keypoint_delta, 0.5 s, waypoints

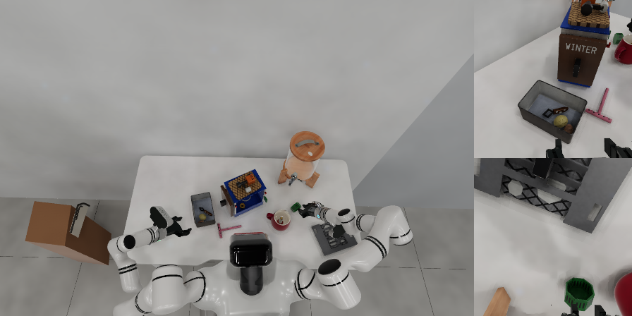R 315 1312 475, -31 84 45, -79 4 -61, 25. L -234 1236 373, 47 77 43, 68 0 -74, 62. Camera 1396, 0 87 50, 100 0 0

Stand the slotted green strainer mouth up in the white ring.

R498521508499504495497500498 L500500500500500500500500500
